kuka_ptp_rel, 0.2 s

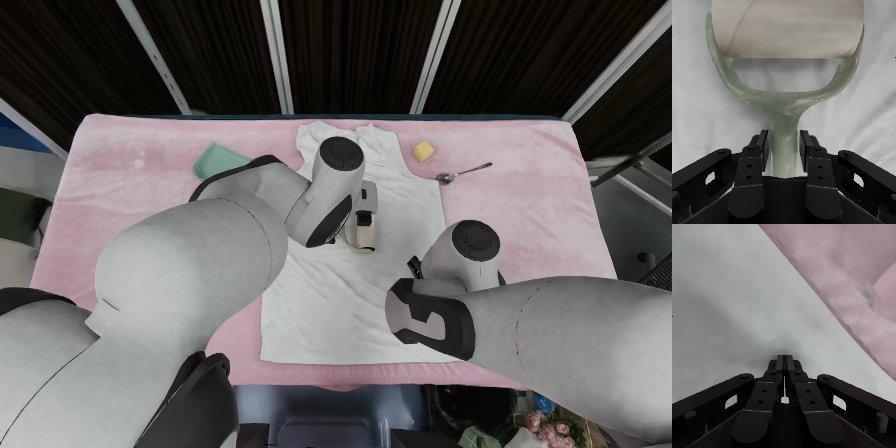R joints 8 14 -3 -152 2 166 0, 418 -217 25, 0 0 -100, -67 -74 0, 1. L joints -24 31 0 -115 9 143 11, 546 15 49, 0 10 -99, -100 -4 -1, 28. Camera 244 -20 851, 36 2 -93, 3 -100 0

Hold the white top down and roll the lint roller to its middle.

R: GRIP(0.4)
L: PTP_REL {A1 -0.79, A2 0.79, A3 -0.22, A4 1.46, A5 -0.01, A6 -0.77, A7 -0.94}
L: GRIP(0.3)
